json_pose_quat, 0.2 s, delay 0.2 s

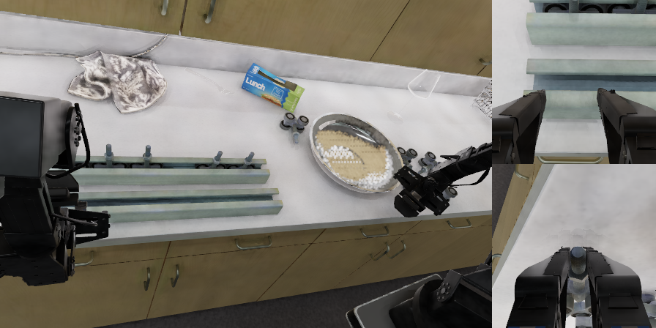R 298 -692 28, 15 -42 -89, 94 34 0, 11. L 421 198 83, 81 -12 -58, -15 -99 -1, 40. Camera 29 193 710, 51 -46 -73, -37 -88 30
{"right": {"position": [0.298, -0.692, 0.028], "rotation": [0.187, 0.558, 0.797, -0.133], "gripper": 0.011}, "left": {"position": [0.421, 0.198, 0.083], "rotation": [0.033, 0.885, -0.068, 0.459], "gripper": 0.040}}

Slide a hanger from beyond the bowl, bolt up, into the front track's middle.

{"right": {"position": [0.298, -0.692, 0.041], "rotation": [0.189, 0.557, 0.798, -0.132], "gripper": 0.000}, "left": {"position": [0.420, 0.195, 0.082], "rotation": [0.032, 0.886, -0.069, 0.458]}}
